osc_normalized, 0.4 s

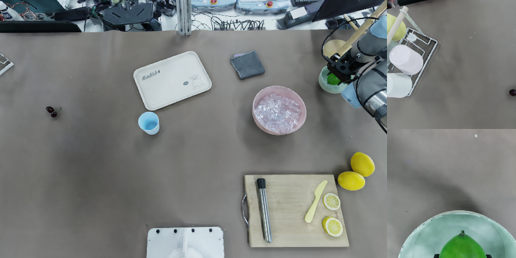R 688 -641 51, 8 -12 -99, 82 57 0, 54. L 597 743 314, 16 3 -99, -20 -98 -6, 88. Camera 198 -31 823, 34 -1 -94, -2 -100 0

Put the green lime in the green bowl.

[0.004, -0.003, -0.029, 0.000, 0.000, 0.000, 0.68, 0.000, 0.000, 0.000, 0.000, 0.000, 0.000, -1.00]
